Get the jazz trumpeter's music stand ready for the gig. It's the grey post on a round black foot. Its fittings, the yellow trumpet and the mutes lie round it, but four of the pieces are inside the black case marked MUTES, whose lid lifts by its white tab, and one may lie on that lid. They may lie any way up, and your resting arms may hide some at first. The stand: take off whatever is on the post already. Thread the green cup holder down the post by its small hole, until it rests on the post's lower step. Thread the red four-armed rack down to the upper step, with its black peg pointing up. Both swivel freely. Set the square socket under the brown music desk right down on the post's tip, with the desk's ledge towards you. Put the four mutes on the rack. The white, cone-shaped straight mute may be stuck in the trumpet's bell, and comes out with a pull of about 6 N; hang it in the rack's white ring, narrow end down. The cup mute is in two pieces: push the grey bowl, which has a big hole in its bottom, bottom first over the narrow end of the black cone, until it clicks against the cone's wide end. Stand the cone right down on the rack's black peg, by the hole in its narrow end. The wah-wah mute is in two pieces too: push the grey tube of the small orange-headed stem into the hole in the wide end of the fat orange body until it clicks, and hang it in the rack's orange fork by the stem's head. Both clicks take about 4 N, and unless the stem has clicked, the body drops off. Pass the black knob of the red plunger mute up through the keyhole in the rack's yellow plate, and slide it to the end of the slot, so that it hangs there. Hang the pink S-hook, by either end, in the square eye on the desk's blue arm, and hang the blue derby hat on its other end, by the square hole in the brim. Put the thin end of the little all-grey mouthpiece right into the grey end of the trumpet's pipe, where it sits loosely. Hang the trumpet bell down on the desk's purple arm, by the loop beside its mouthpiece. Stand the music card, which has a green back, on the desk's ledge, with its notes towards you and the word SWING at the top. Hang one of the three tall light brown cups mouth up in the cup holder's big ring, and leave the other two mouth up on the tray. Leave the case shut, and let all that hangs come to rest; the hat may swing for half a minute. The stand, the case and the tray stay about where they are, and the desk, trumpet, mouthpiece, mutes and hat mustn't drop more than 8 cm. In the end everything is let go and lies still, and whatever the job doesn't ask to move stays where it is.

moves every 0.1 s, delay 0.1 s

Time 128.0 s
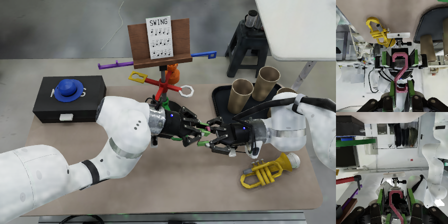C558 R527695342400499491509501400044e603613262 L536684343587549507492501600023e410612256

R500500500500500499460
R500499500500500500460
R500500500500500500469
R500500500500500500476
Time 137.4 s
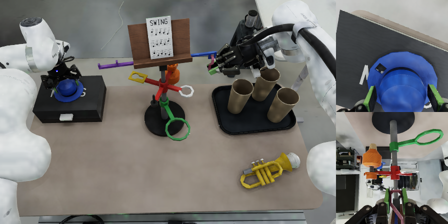C558 R541673399414550488513499401023e602623288 L394723417500600499590501543086e407632301

R500500500500500500521 L500500501500500500460
R500500499500500500513 L500500500500500500460
L500501500500500500460
L500500500500500500460
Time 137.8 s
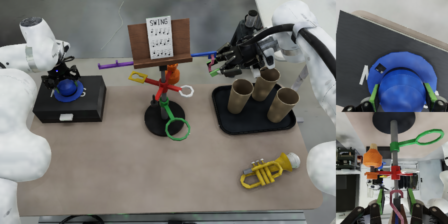C558 R541673399414550488513499401045e602623288 L394723417500600499590501543075e407632301

hold
hold
R508495502 L500490500
R516490503 L500479500
R520487502 L501467496
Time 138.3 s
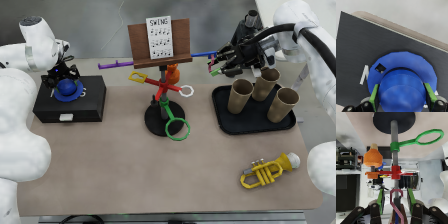C558 R543672399414550489513499401044e602623288 L394721418500600500590500543075e407631300

R519490501 L500463492501500501490
R511495502 L500476493
R511488502 L501492482506502503490
R513480502 L502502471510503505490
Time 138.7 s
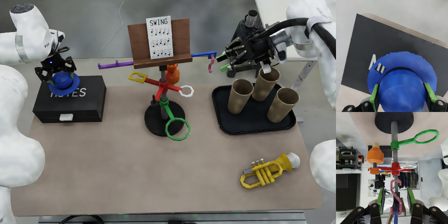C558 R549668400414549489513499401044e604623288 L394709415499600502591500542075e406627294

R508469501 L504500465511503505490
R499467499 L502498469509503505490
R492468499 L499501479508502505490
R496482500 L507501474509503505490
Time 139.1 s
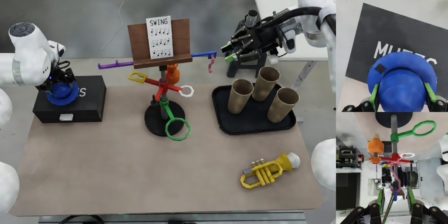C558 R551655400414550488513499401044e605624289 L395709404492598516593501538075e402617277

R501496500 L510498468511504506490
R501503500 L513496465512504506490
L513498466512503506490
L515497470512503507490
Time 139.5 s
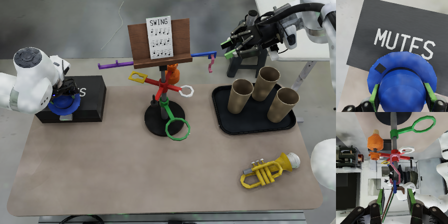C558 R550652400414550488513499401044e605624289 L400708392486594531594503533075e395612260

L518496472512503507490
L520495472512503507490
L519495472512503507490
L522494474511503506490
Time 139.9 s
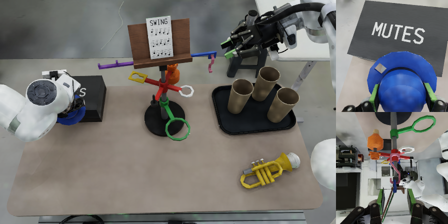C558 R550652400414550488513499401044e605624289 L408707379478585548596508528075e391611243

L524494477510503506490
L525493479510503506490
L525493478511503506490
L526493479510503506490
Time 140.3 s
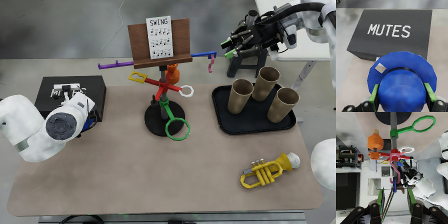C558 R550652400414550488513499401044e605624289 L418705371475577559596512525075e391612234

L527492482510502507490
L528493484509502506490
L528493484510502506490
L528492485509502506490
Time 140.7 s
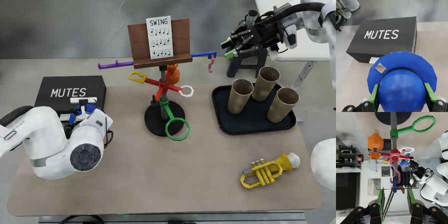C558 R550652400414550488513499401044e605624289 L430702364472566570596517523075e393613227

L530491487509502506490
L531491488508502505490
L530492490508502505490
L532492491508501506490
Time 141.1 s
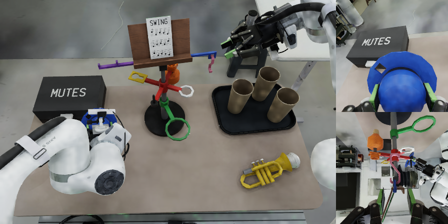C558 R550652400414550488513499401044e605624289 L443699358470555578595522522075e395613224

L533492492508501506490
L533492493507502505490
L532492493507502505490
L531491494507502505490
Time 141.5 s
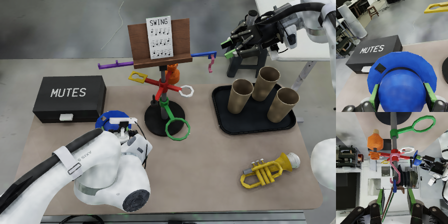C558 R550652400414550488513499401044e605624289 L457696355468545583594527521075e400613228

L534491494507502505490
L533491496507501505490
L533492497507501505490
L534492498507502505490
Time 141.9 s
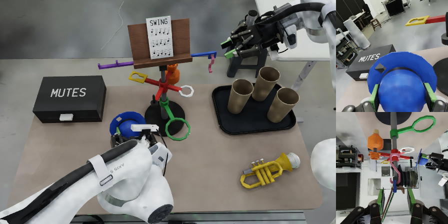C558 R550652400414550488513499401044e605624289 L470693352467535588592532522075e406612235

L534491498507502505490
L534491499506501504490
L535492500506501504490
L534491501506502505490
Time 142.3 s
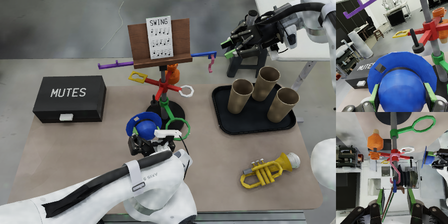C558 R550652400414550488513499401044e605624289 L485690351467526591590537522075e413612246

L534491500506502505490
L535491500506502505490
L535490503506502505490
L535491504505502504490
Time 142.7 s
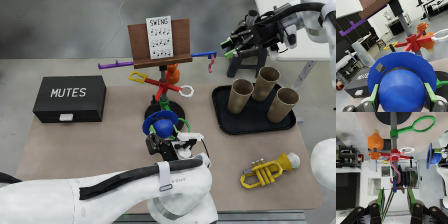C558 R550652400414550488513499401044e605624289 L499688352468516593588542523075e421615259

L535490503505502504490
L535490504505502505490
L535492506505502505490
L535492508505502505490
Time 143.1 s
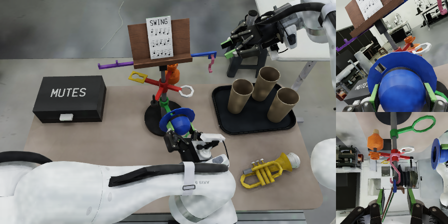C558 R550652400414550488513499401044e605624289 L513685353470509595586547523075e430621270

L535490508505502505490
L535491508505502505490
L534492511504502505490
L533492514504502505490
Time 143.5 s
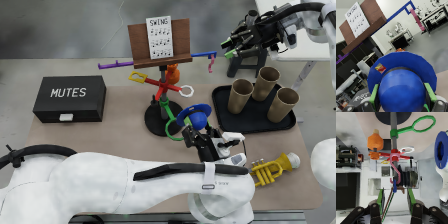C558 R550652400414550488513499401044e605624289 L527683357473501596582552523075e440629277

L533492514504503505490
L532493515504503505490
L531494517504503505490
L528495523503503505490
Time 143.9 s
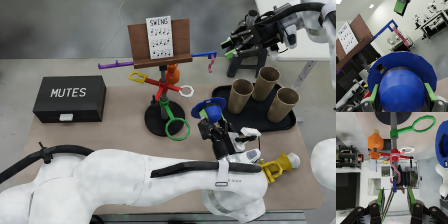C558 R550652400414550488513499401044e605624289 L541682365477494597578558523075e448638281

L526496526502504506490
L519498529501504506490
L515500530501504506490
L507503531501504505490
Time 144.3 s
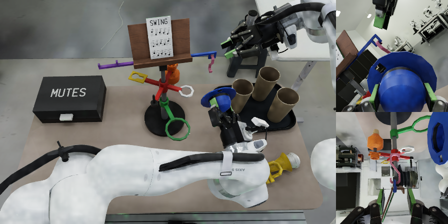C558 R550652400414550488513499401044e605624289 L548683375481491598574565520075e452644285

L502504529501504504490
L500500518500503502490
L499499512500502502490
L497499511501502502490
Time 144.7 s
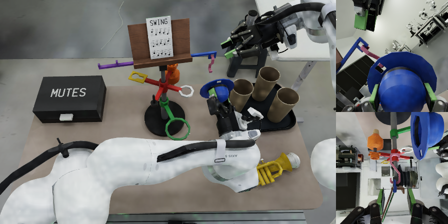C558 R550652400414550488513499401044e605624289 L548685386486490598571569517075e451646288

L494500515501503501490
L495500513500503501490
L496496505
L496496502
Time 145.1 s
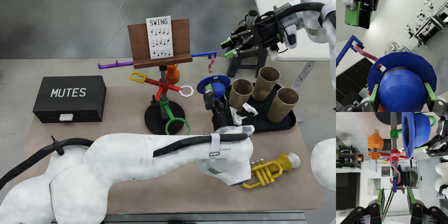C558 R550652400414550488513499401044e605624289 L546687391488490599569571515075e450645290

L495496502
L494496503
L495496503
L495496502
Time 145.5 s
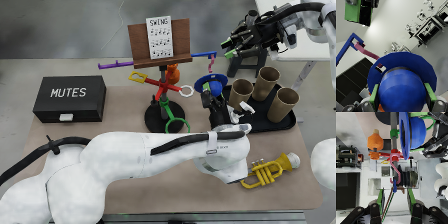C558 R550652400414550488513499401044e605624289 L543687393488490599569571515075e448644290

L497497501
L500496500
L501496499
L501496499
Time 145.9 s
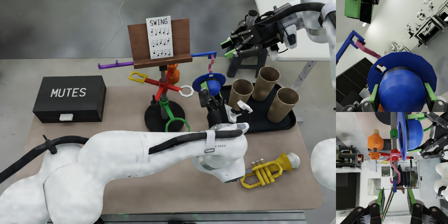C558 R550652400414550488513499401044e605624289 L542687394488490599569571515075e447643290

L501496499
L502496499
L501498499
hold
hold
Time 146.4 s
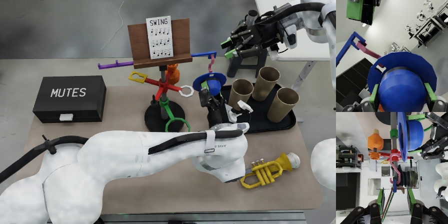C558 R550652400414550488513499401044e605624289 L542686394489490599569571515075e447643290

hold
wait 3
L500499501500499499490
L501498503500498499490
L501499505498498499490
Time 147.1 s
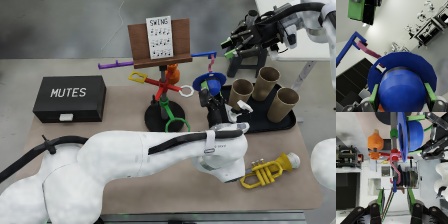C558 R550652400414550488513499401044e605624289 L542685394488490599570570516075e447643290

L501500505497498499490
L500500506496499500490
L500501507496500500490
L500502508495500499490
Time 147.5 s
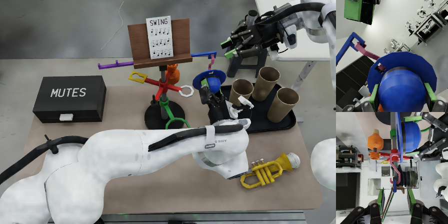C558 R550652400414550488513499401044e605624289 L542685396486493599570570515075e448644290

L500501507495500499490
L500500505499500500490
L500502505504500501490
L500504504508500501490
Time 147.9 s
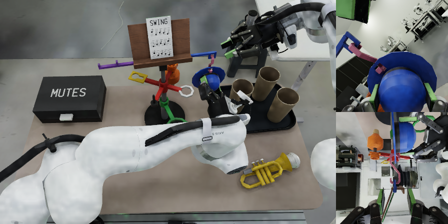C558 R550652400414550488513499401044e605624289 L542685399486496599570570512075e447644291

L501505503509499501490
L501503503509499501490
L501502504509500501490
L500502505510500501490
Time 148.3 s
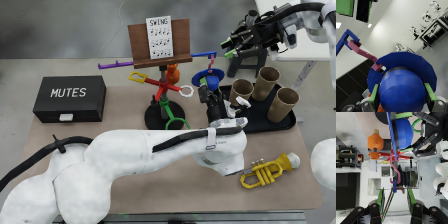C558 R550652400414550488513499401044e605624289 L542687400486484598569569522075e450649292

L500503505510500501490
L501502502506500501490
hold
L500497500499500499514
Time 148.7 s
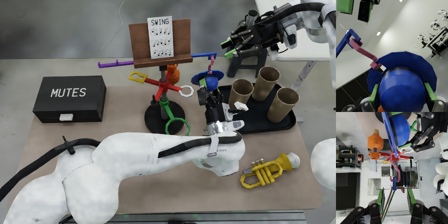C558 R550652400414550488513499401044e605624289 L542688402487473595568568529075e453653293

L500500500499500500513
L500501500500500500513
L500500500500500500507
hold
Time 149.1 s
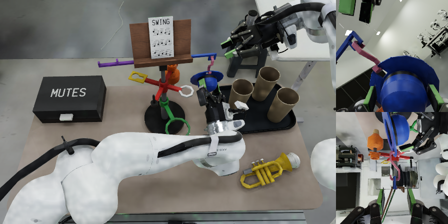C558 R550652400414550488513499401044e605624289 L542688402487473595568568528087e453652293

hold
L502504490
L503507480
L502506470499499500500
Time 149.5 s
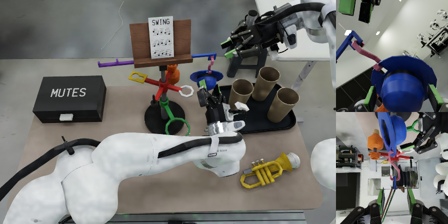C558 R550652400414550488513499401044e605624289 L542689399487474596568568528087e453652292

L500504468497499500500
L496499478493499499500
L493497486491499499500
L492495492490499499500
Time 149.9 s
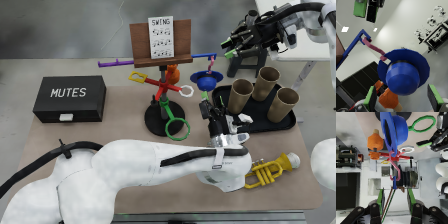C558 R550652400414550488513499401044e605624289 L542690388485480597568569524087e452647288

L493496490490499500500
L488496485487498500500
L484495482484498499500
L477493481482499499491
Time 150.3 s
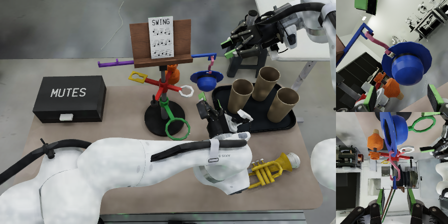C558 R550652400414550488513499401044e605624289 L539689383483497598569571514087e446639285

L474495481482499500491
L471498481482499500493
L471498481483499499500
L470498483484499499500
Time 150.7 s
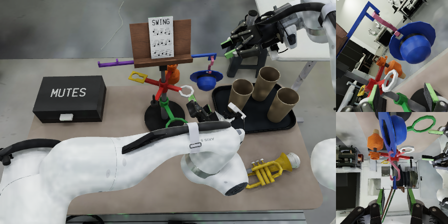C558 R550652400414550488513499401044e605624289 L528687375481523595569572496078e435627278

L468498484484499500500
L468500485484500500500
L468500485485500500500
L468501485486500500500
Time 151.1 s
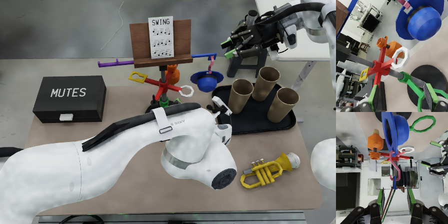C558 R550652400414550488513499401044e605624289 L515686369480545587570569481079e424618268

L468501485486500500500
L467501487487500500500
L466501489487500500500
L467503489487500500500
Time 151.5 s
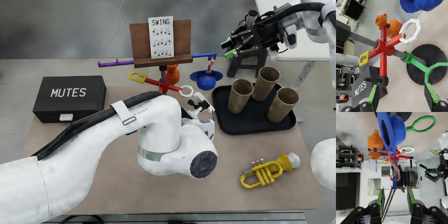C558 R550652400414550488513499401044e605624289 L502686363479561577570564468079e415613256

L467502489487500500500
L467502489487500500500
L467503489487500500500
L467503491488500500500
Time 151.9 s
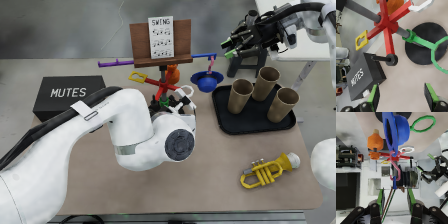C558 R550652400414550488513499401044e605624289 L488687359478574564570557457079e409611246

L467503491488500500500
L467504491489501500500
L466504492489500500500
L467504493492499499500
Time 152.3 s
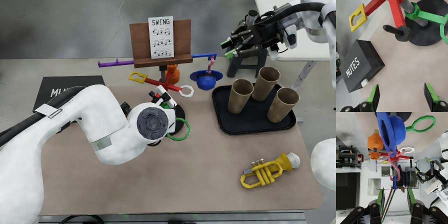C558 R550652400414550488513499401044e605624289 L473689356478584550570550448079e405611239

L468504493495498497500
L467505494500496495500
L467506494503496493500
L467506496503496493500
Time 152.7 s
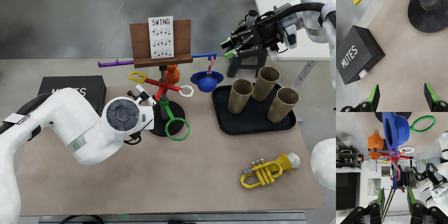C558 R550652400414550488513499401044e605624289 L458690354481587546576543451079e399612231

L467507497503495493500
L467507499503495494500
L467507498503496494500
L467508499503495493500
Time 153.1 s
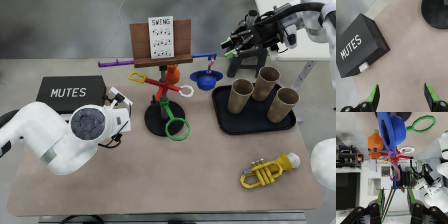C558 R550652400414550488513499401044e605624289 L445693353484586548582538458079e394614222

L467508500503495493500
L468510502504496494500
L468509502504496494500
L468510504504495494500
